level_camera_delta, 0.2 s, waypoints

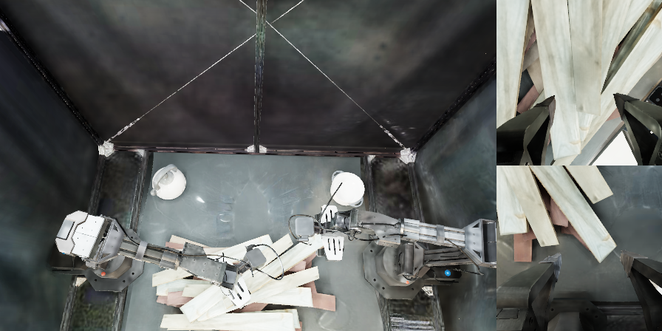R 200 1042 226, -28 96 -1, 0 1 100, 62. L -41 1094 102, 16 99 -5, 57 -14 -81, 63. Camera 1251, 0 91 41, 100 0 0

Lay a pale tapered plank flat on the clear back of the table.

R507503501500502498501 L505498491499499500500
